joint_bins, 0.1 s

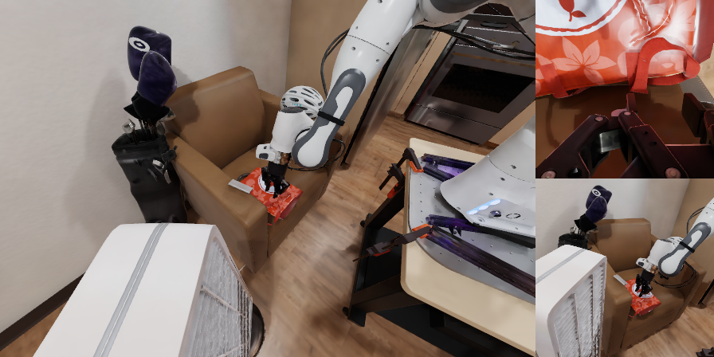R joints -11 59 21 -109 -12 169 -58, 584 155 -69, 5 25 -97, -94 34 4, 45. Camera 390 549 534, 31 -57 -76, -88 -47 0

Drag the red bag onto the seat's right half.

128 129 128 129 128 128 127 131
